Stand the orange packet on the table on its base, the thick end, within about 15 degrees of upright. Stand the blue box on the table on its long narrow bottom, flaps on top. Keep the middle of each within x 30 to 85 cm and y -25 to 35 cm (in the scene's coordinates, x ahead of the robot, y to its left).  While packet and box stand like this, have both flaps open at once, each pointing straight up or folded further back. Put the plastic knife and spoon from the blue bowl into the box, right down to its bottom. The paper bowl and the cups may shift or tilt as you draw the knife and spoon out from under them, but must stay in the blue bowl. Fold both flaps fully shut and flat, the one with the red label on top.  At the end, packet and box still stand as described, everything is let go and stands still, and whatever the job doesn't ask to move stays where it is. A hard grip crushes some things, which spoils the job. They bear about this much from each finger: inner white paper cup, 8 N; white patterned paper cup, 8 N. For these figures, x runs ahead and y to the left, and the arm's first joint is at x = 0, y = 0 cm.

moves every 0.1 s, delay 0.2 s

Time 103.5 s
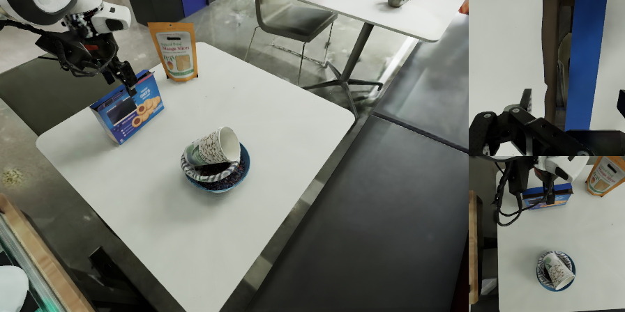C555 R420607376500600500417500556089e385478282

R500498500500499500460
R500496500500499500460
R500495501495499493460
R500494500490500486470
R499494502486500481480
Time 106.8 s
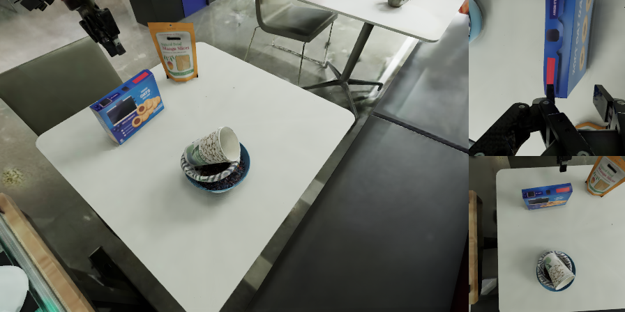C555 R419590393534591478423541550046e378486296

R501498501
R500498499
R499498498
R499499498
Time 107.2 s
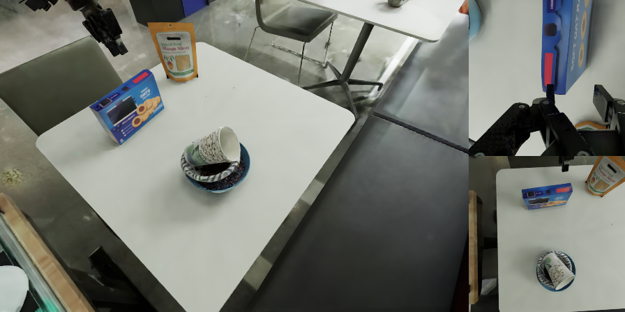C555 R420590395534591477424541550046e378487298

R499499498
R499499498
R499499498
R499499498
R499499498
R499499498
R499499498
R500499497
R500500497
R500501497
R500501498
hold
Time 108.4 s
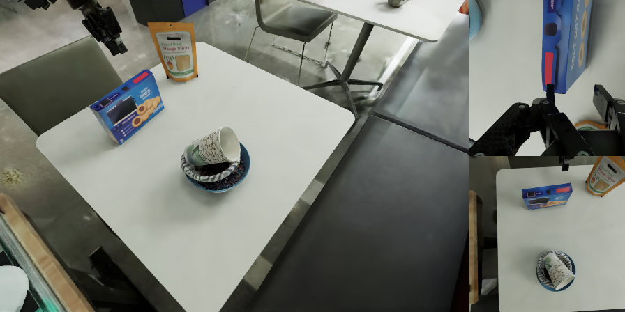C555 R420590395534591477424541550046e378487298

hold
hold
hold
hold
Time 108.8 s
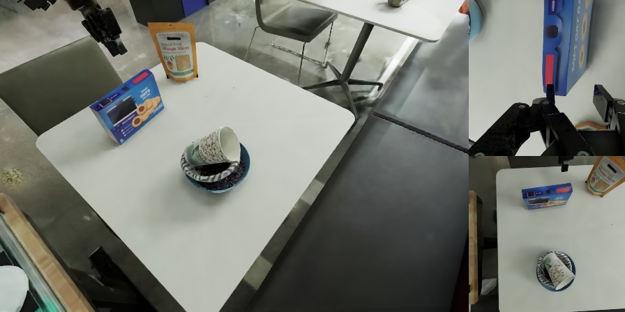C555 R420590394534591477424541550046e378487298

hold
hold
hold
hold
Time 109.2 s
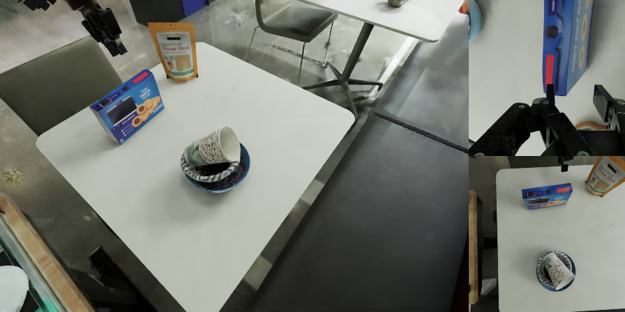C555 R420590394534591477424541550046e378487298

hold
hold
hold
hold
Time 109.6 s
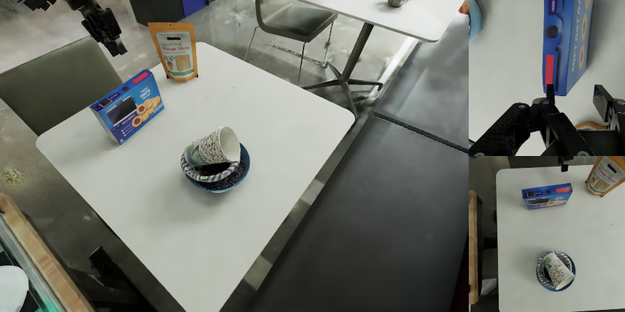C555 R420590394534591477424541550046e378487298

hold
hold
hold
hold
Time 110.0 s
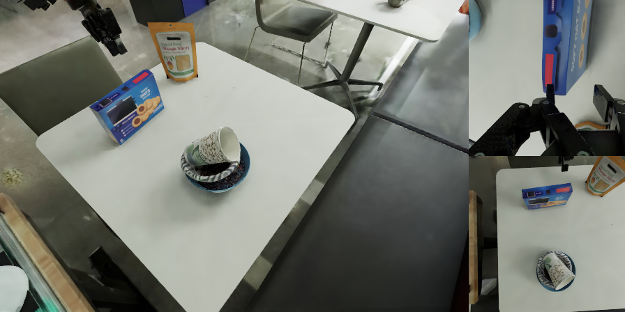C555 R420590394534591477424541550046e378487298

done
